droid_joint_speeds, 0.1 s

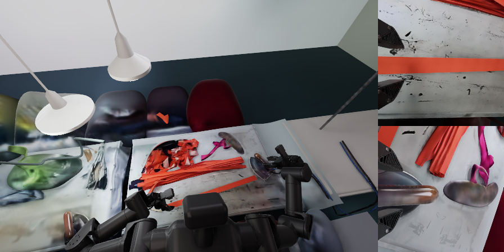R joints -7 -47 -22 -91 14 45 83, 472 -524 126, 47 34 -81, 58 -81 0, 61. L joints 15 69 -11 -156 21 65 -36, 235 161 60, 12 -45 -88, -97 -25 0, 52. Camera -41 45 1209, 62 -2 -78, -4 -100 -1

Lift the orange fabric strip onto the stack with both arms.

[0.15, -0.20, 0.02, -0.08, -0.08, -0.57, 0.26, 0.43, 0.00, 0.00, 0.00, 0.00, 0.00, 0.00, 0.00, 0.51]
